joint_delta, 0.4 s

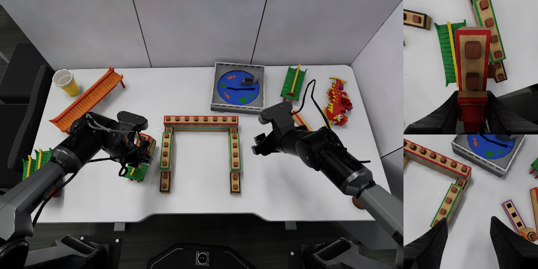R joints 28 76 -51 -3 38 3, 299 -166 203, 48 23 -85, 42 -91 0, 51. L joints -24 81 -56 -1 63 -3, 243 198 167, 6 -5 -100, -33 -94 3, 31. Camera 2 -5 852, 42 2 -91, 1 -100 -2

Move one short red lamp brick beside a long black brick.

R500500500500500500501 L351519469555511749469
